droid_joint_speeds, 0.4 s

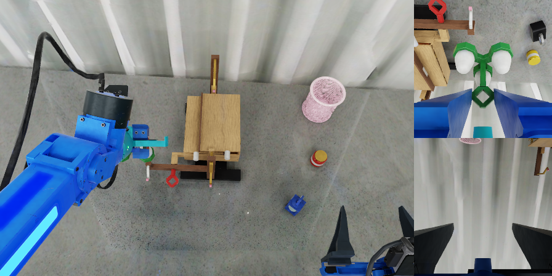R joints 1 13 11 -2 -1 -1, 253 -243 311, 100 -1 -9, 0 100 -4, 84. L joints -15 98 69 -27 -8 -12, 422 155 210, 55 -1 -83, 0 100 -1, 27. Camera 145 4 802, 42 0 -91, 1 -100 1

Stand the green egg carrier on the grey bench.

[0.00, 0.00, 0.00, 0.00, 0.00, 0.00, 0.00, 0.28, -0.16, -0.91, 0.77, 0.16, 0.23, 1.00]
